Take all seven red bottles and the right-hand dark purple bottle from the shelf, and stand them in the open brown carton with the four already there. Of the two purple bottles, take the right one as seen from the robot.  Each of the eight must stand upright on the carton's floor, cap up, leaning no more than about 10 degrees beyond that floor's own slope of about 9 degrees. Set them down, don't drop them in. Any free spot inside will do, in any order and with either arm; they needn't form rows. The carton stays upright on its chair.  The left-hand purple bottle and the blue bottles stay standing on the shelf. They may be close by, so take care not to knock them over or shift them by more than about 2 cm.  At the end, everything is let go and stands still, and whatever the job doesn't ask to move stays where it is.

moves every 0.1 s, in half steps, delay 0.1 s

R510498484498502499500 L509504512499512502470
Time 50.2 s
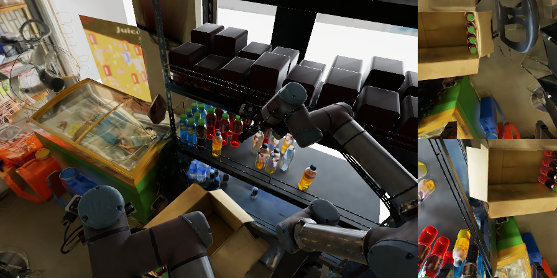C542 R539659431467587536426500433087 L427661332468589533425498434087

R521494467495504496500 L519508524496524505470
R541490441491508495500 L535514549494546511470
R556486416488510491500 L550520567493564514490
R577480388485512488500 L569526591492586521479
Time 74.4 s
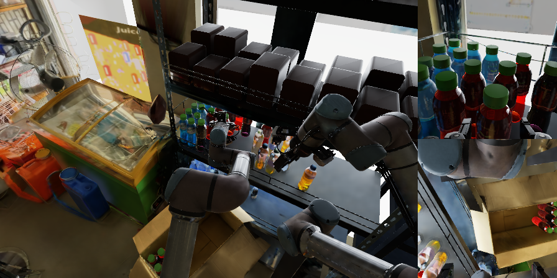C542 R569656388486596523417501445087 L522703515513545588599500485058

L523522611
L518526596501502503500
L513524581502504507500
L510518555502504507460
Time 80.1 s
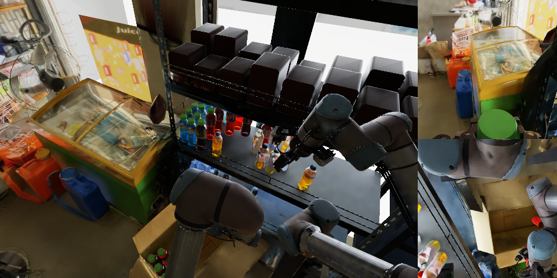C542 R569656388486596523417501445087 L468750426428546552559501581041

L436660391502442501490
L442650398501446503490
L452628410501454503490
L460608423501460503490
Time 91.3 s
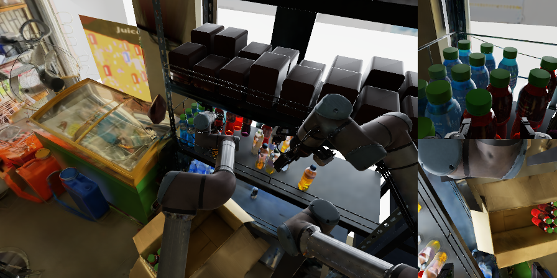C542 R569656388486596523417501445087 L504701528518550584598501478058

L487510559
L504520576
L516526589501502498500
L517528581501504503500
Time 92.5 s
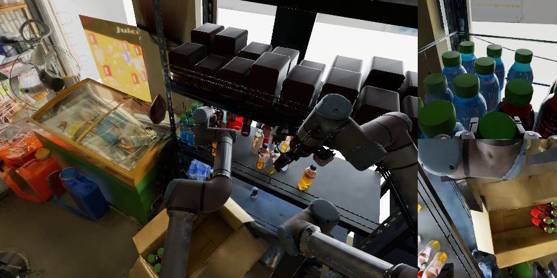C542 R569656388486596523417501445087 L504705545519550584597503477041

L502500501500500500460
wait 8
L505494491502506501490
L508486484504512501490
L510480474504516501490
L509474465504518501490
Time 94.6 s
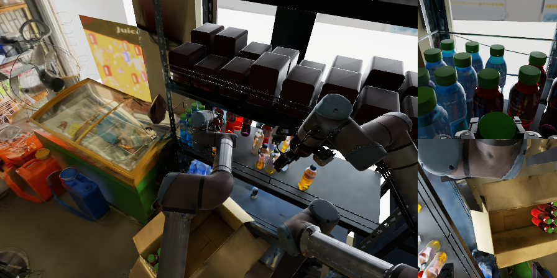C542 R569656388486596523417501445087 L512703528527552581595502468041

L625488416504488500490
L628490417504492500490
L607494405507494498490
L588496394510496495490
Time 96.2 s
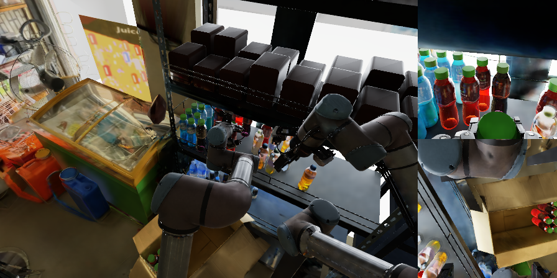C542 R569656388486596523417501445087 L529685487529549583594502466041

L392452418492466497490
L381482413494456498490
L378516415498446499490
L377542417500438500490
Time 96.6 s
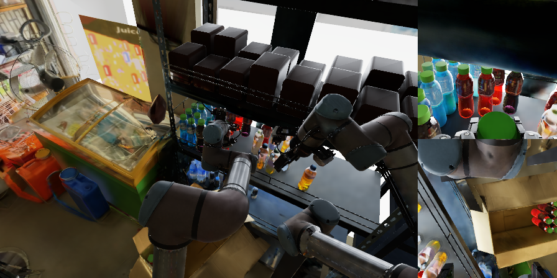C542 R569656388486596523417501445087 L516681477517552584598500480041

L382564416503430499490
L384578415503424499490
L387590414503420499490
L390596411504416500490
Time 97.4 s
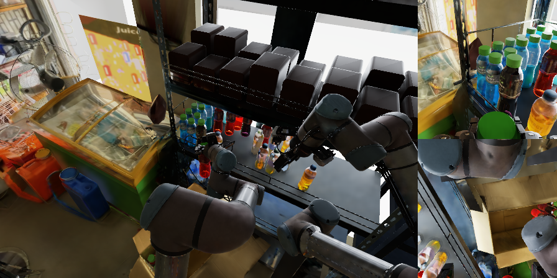C542 R569656388486596523417501445087 L490703457462552577590500544041

L419618402501414503490
L421618401501416503490
L426618400503420503490
L430616402503424503490
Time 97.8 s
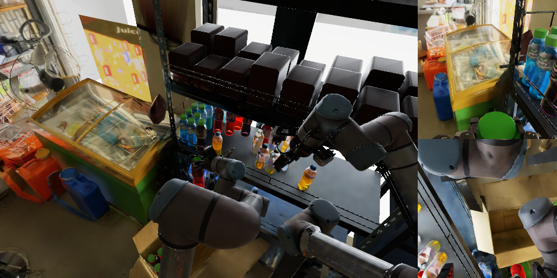C542 R569656388486596523417501445087 L481718445438552558569501573041

L435616404503428503490
L440618403503430503490
L442622398501430503490
L445624395501430503490
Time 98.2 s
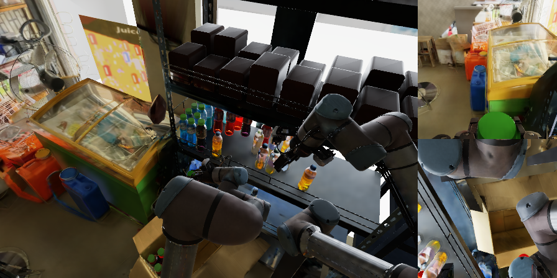C542 R569656388486596523417501445087 L473733433423552537544501590041

L448632385501426503490
L450640375502422501490
L458648365502418501490
L463654358501414503490
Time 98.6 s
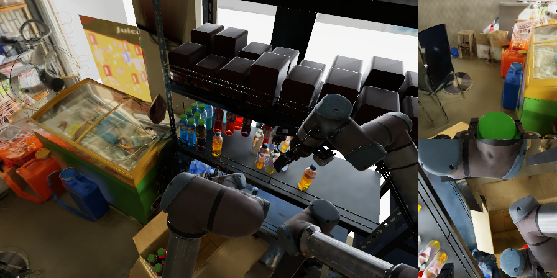C542 R569656388486596523417501445087 L467750419415552512514501599041

L471650364501418503490
L479642371501422503490
L486622388501432503490
L490604405501442503490
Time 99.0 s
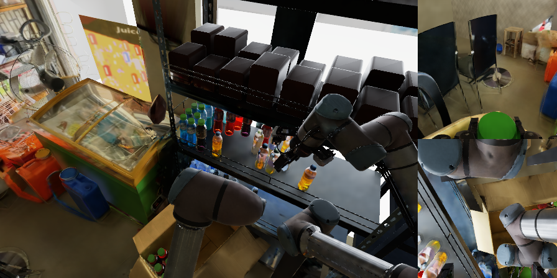C542 R569656388486596523417501445087 L464768403416551483481501598041

L494572434501460503490
L496544458499474502490
L498524478500486500490
L499510491500494500490
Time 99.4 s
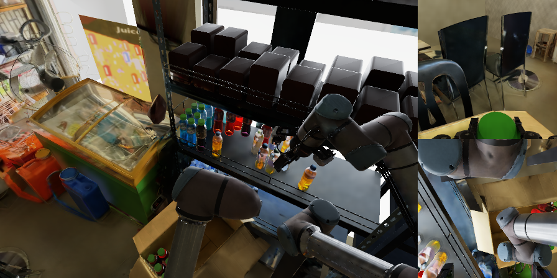C542 R569656388486596523417501445087 L463776395419551470465500594041

L499504497
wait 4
L500516487500492500490
L501532475500486500490
L500562449500472500490
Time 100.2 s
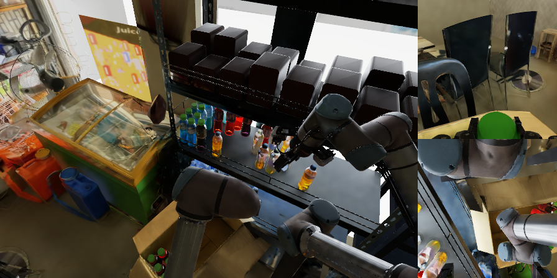C542 R569656388486596523417501445087 L463778394420551468463500593041

L501586428500460500490
L500614406500448500490
L500636389500440500490
L499644387500438500490
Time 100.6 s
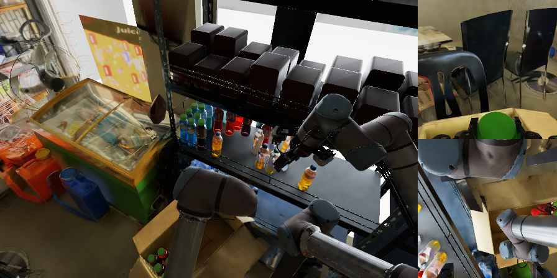C542 R569656388486596523417501445087 L463789385427551455448500585041

L498644390500440500490
L497642399501446496490
L493638408503450492490
L488638417505458487490
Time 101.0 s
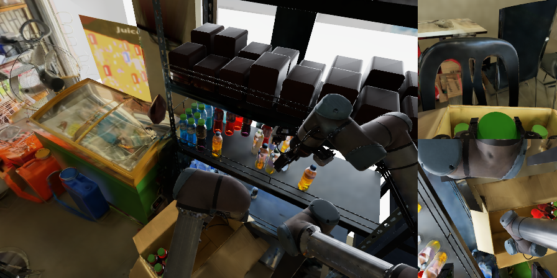C542 R569656388486596523417501445087 L463806372440552439429500570041

L484638422507462486490
L477640430508472484490
L472642432509478482490
L469638444509490482490
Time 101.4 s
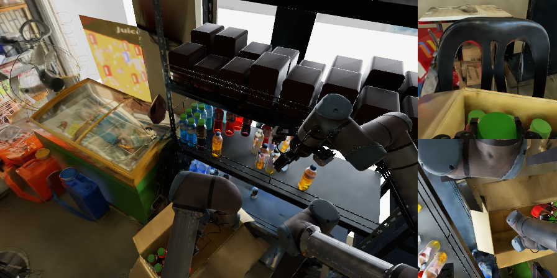C542 R569656388486596523417501445087 L461823364453557433419503559041

L469634452509500482490
L474618467507510486490
L478602479509518488490
L483582487507524492490
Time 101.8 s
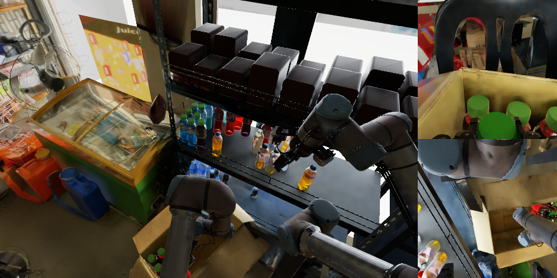C542 R569656388486596523417501445087 L457838359457563435420506559041

L486566491508530495490
L486552491507528498490
L484540490504526500490
L488526491504518501516
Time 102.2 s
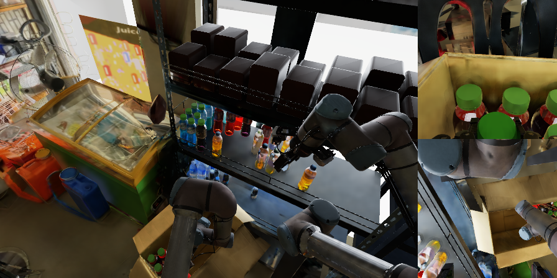C542 R569656388486596523417501445087 L455846358452566442427506568041

L492516493502512501516
L496508494499508502516
L497504497500504500516
L499502497500502500516
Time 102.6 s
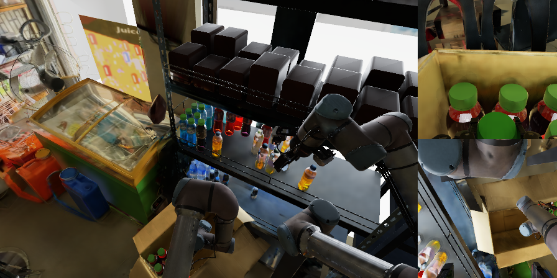C542 R569656388486596523417501445087 L454848358449566445430505571054

hold
hold
hold
hold
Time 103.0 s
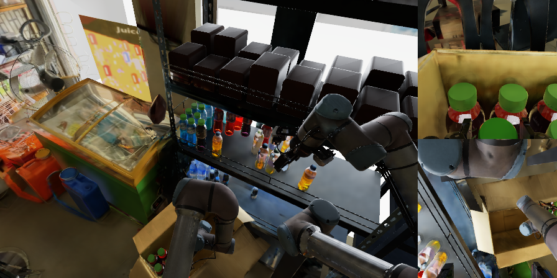C542 R569656388486596523417501445087 L454848357448566446430505572057

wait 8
L504492506502488501500
L510484514504476501500
L521466525508458503500
L529452536512444502500
L542428549513434500500
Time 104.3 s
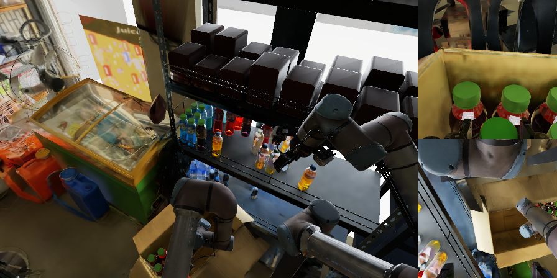C542 R569656388486596523417501445087 L456846359454567441423503563057

L553410558515428501500
L566380569517438495500
L577356575521448495500
L585334576528476489500
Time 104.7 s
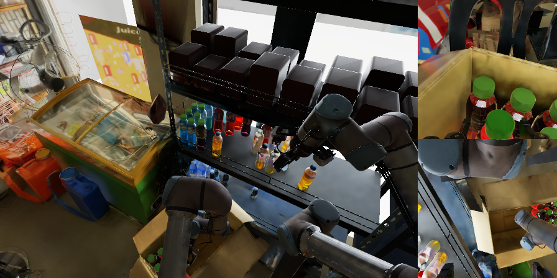C542 R569656388486596523417501445087 L463835365472571435408501540057

L590320574533500486500
L592310568534534483500
L594306564537560480500
L592310557534586478500
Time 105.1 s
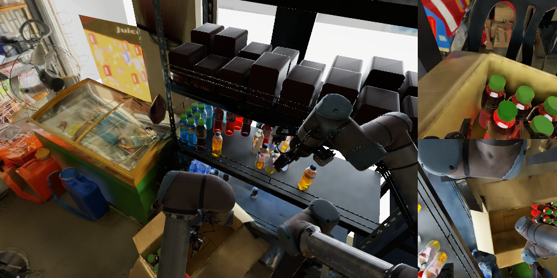C542 R569656388486596523417501445087 L473814374475580445409501542057

L589314554530602477500
L585322548522616480500
L582328545514622484500
L578332542508626490500
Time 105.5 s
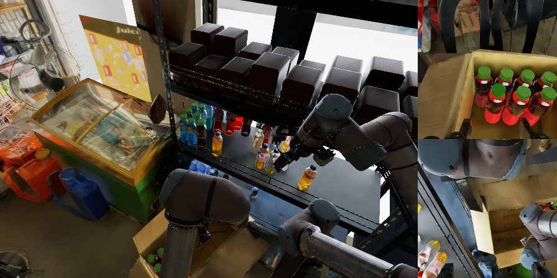C542 R569656388486596523417501445087 L484792381464588469436501576057

L579336540503628497500
L581332540500628506500
L587328541499628515500
L593318543501620526500
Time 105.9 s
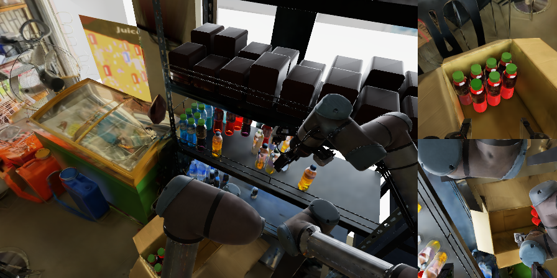C542 R569656388486596523417501445087 L493772386454589492483501599057

L597312542505614534500
L603308544507602539500
L607306544509592544500
L615306542514580543500
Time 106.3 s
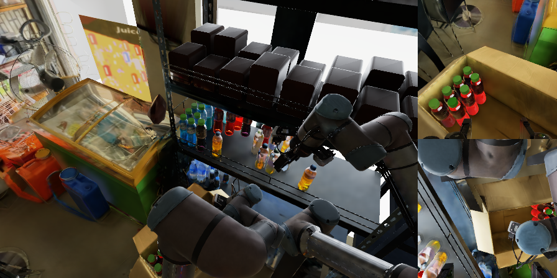C542 R569656388486596523417501445087 L505750391444581517529500596057

L620306540519570541500
L632314536523558530500
L643322529524546522500
L659342531521530512500
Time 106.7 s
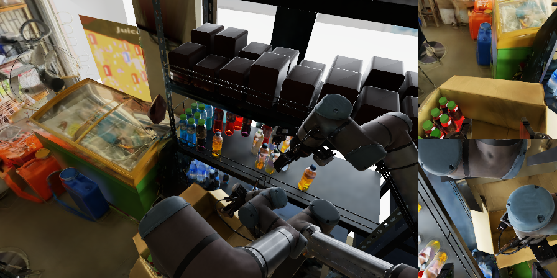C542 R569656388486596523417501445087 L519727396440570539555500584057

L674360532518516504500
L686390545513500505500
L694416557508488507500
L692452581505484515500
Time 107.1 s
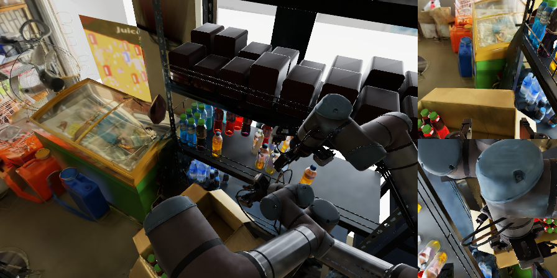C542 R569656388486596523417501445087 L540711401441565547559496580057

L688478603505482521500
L669502630508496524500
L652516654513510528500
L623524669514524526500
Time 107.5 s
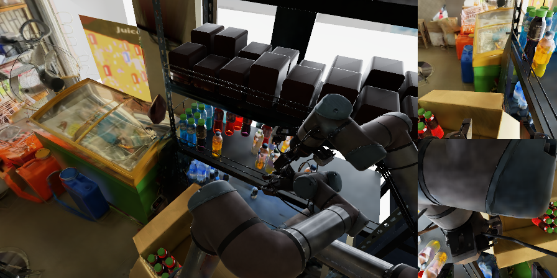C542 R569656388486596523417501445087 L562709413433559545555499583057

L601526678513536524500
L567522672506542513500
L541518662501544503500
L516512655493548495500
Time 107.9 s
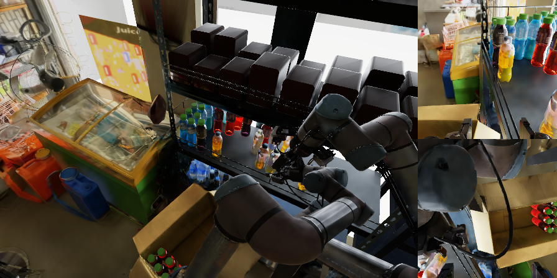C542 R569656388486596523417501445087 L574712434436551557567501574057

L498506651487552489500
L486502642483556487500
L482496636481560489500
L483492626484562490500
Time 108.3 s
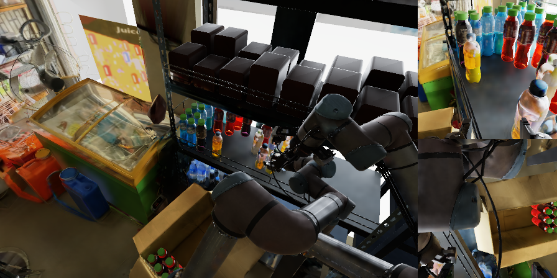C542 R569656388486596523417501445087 L574713452452558566581501558057

L488488619488562491500
L498486610494564493500
L507484603498566495500
L515482597503568497500
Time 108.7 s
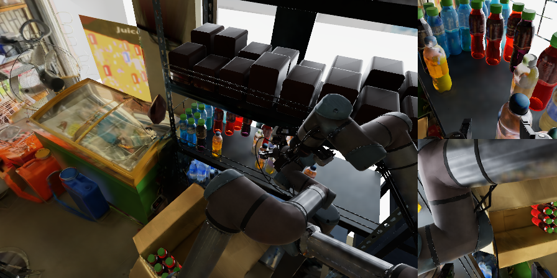C542 R569656388486596523417501445087 L573712466472563572594500535057

L522482591508570501500
L529482596516568504500
L536482600523566506500
L543482614529546502500
